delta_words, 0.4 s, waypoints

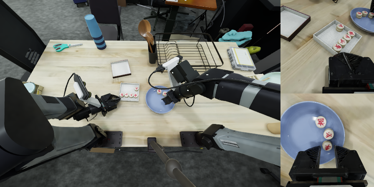R 171 492 194, -13 97 19, 82 0 58, 36. L -115 494 185, 77 37 52, 60 -13 -79, 0. Camera 525, 1 92 40, 100 -2 0

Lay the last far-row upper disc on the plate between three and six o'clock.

R left 6 up 31 away 2 tipaway 3 ccw 2 tipleft 2 open 1 L left 1 down 5 near 2 tipnear 1 tipleft 1
